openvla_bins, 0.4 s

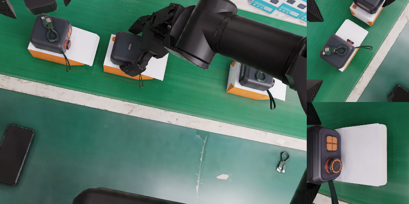R -82 -146 819, -61 7 79, -20 95 -24, 108. L -260 -212 663, -15 21 97, -92 32 -21, 108. Camera 845, 15 -21 -97

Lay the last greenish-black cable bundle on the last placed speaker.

139 125 110 128 128 128 246 128 128 128 128 128 128 254
